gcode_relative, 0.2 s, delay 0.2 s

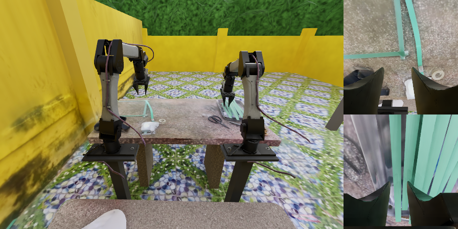R 430 -348 45, 17 -5 -98, -12 -99 3, 28. L 388 236 150, 32 0 -95, -1 -100 -1, 46. Camera -501 42 469, 88 0 -48, 0 -100 0

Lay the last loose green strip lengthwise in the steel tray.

T1 G91 G1 X0.0 Y0.0 Z0.0 A0.2 B0.3 C0.0 S28.6
T2 G91 G1 X0.0 Y0.0 Z0.0 A0.0 B0.0 C0.0 S46.1
